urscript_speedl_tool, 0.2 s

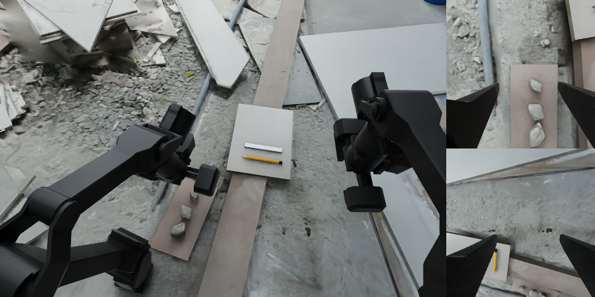R 252 565 336, 1 99 13, -2 13 -99, 86. L -94 648 378, 16 95 28, 94 -6 -33, 82. Camera 716, 0 81 59, 100 0 0

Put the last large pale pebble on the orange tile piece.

speedl(in_tool([0.000, 0.000, 0.000, 0.00, 0.00, 0.00]), a=5) # right
rq_move(1) # right
speedl(in_tool([0.088, -0.216, -0.103, 0.29, -0.32, -0.84]), a=5) # left
rq_move(0) # left
